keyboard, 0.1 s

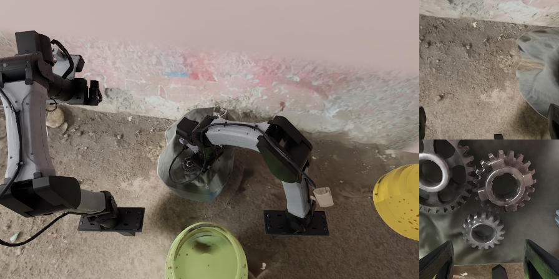R 0 855 372, 1 100 1, 65 -2 76, 57. L -362 579 459, 2 89 46, 100 -1 -2, 98. Camera 886, 1 87 49, 100 -1 0

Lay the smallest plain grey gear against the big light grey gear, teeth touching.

R> x1
